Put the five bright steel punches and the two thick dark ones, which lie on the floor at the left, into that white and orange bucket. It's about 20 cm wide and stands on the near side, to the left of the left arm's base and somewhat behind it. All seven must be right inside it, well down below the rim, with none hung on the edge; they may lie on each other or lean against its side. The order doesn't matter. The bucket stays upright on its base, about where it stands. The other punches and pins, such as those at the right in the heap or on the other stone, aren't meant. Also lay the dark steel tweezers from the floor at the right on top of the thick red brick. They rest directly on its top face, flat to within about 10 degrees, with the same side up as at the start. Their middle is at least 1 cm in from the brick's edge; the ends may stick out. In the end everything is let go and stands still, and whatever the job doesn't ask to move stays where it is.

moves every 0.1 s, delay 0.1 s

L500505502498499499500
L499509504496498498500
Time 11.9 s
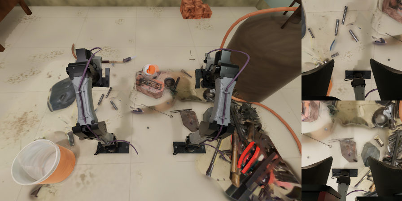C559 R576660370501587550600498503087 L429659370499587550600500503087

L499522509491495496500
L499532513486491494500
L499546516480486492500
L498555518477482491500
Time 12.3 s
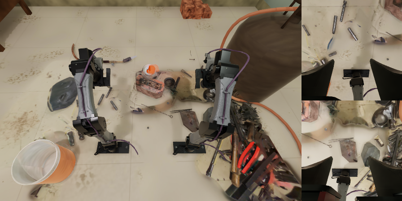C559 R576660370501587550600498503087 L429667373500591540600497507087

L499564516473478490489
L499569514471475490489
L500570510471474492479
L500569507471473493485
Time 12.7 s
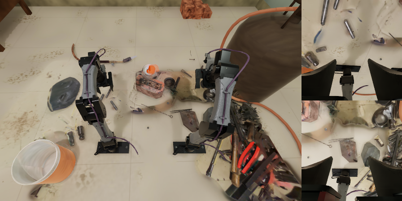C559 R576660370501587550600498503087 L429689379506599511596491527074

L499562503475474495478
L498558502478476496486
L499546500484481498486
L499537502489485499494
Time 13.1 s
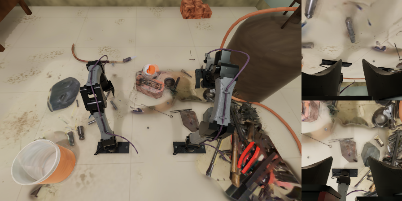C559 R576660370501587550600498503087 L429710379512598483587497549048

L499524501495490500500
L498516502498493500500
L498508501499495500500
L498505501499496500500
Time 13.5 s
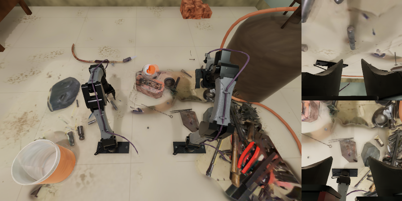C559 R576660370501587550600498503087 L430718379514597478583501556044

L498505501499497499500
L498505501
L498505501
L498504501
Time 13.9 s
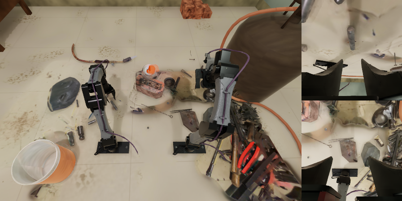C559 R576660370501587550600498503087 L430718379514596478583501556044

L498504501
L498503501
hold
hold
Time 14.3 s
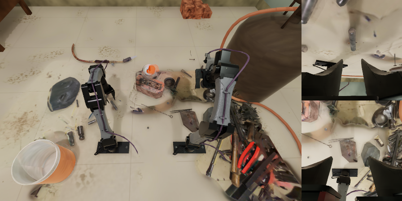C559 R576660370501587550600498503087 L429719379514596477582501557044

hold
hold
L501508500
L502515499
L503528495
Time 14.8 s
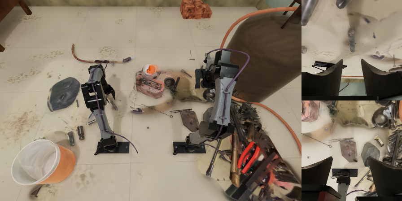C559 R576660370501587550600498503087 L429721380515597478581501558044

L504537493499499500500
L504536493
L504532494
L503522497
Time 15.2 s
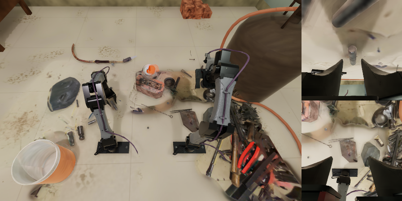C559 R576660370501587550600498503087 L429733378515597479581500559044

L503514497
L503510497499500500460
L502510497499500500460
L502510498499501501475
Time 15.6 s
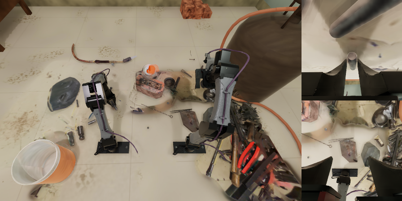C559 R576660370501587550600498503087 L430735378517596479580499560021

L502509497498501501483
L502509497498501501483
L501510497498501501483
L501509497
L501509497
L501510498
L501509498
L501509497
L501509498
L501509497
L501509498
L501505498
L501500498
L499488499499500502490
L496477501
L485462504503496502490
L472450511508493504490
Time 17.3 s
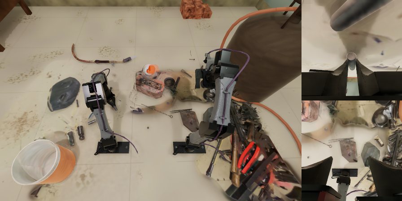C559 R576660370501587550600498503087 L430733376518595475580501561017

L454443511514487506490
L444438508517484508490
L435436502519481510490
L431438497520479511490
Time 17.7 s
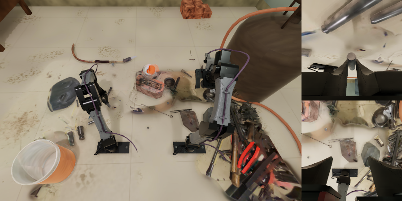C559 R576660370501587550600498503087 L416722376519597484569498573017

L430440487519478512490
L432440480517478513490
L436439472516479515490
L439437468516479516490
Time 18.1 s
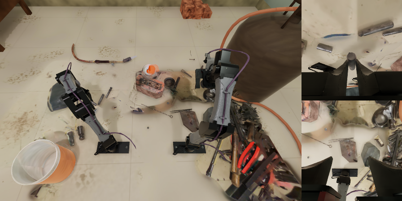C559 R576660370501587550600498503087 L393709370512599503546492588017

L444436461514479517490
L446435457513479518490
L453436451512479519490
L457436447511478520490
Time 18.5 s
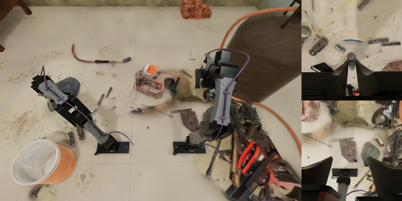C559 R576660370501587550600498503087 L373696356498599515523485596017

L465435441509478521490
L469433439508478522490
L477434436506479522490
L483435434505479522490
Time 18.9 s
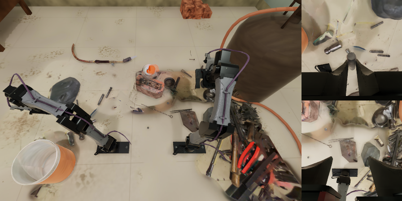C559 R576660370501587550600498503087 L360682336479596520498479598017

L492442430501483520490
L497447428498486519490
L504457425492494516490
L509464424488500514490
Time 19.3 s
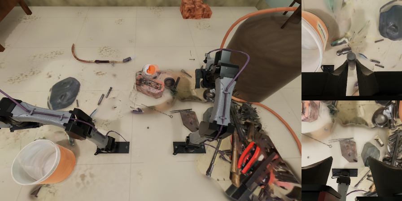C559 R576660370501587550600498503087 L356670311462592514477477595017

L516472425485507511490
L520476426482511509490
L521478438483514508490
L521478449484515507490
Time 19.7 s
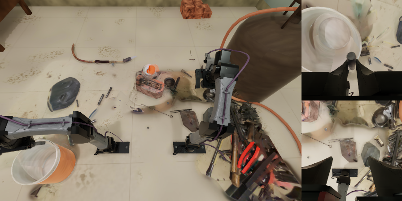C559 R576660370501587550600498503087 L359668285460592502475487596017

L518479466487514507490
L514479478489512507490
L510479492492510507490
L507480499495508507490
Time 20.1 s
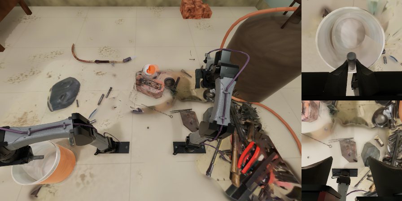C559 R576660370501587550600498503087 L363668272460592497482496598017

L506480502496506506490
L506481503496504506490
L505480503497503507490
L504480502497503507490
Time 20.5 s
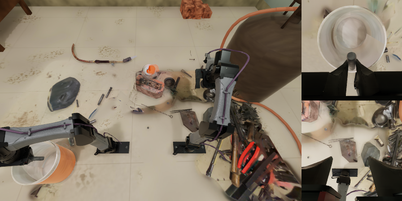C559 R576660370501587550600498503087 L364668271460592497486497599017

L505480502497503507490
L505480502496503507490
L504480502496503507490
L505480503496503507490
L505485503496503506490
L505490502497503506490
L506503502497503504490
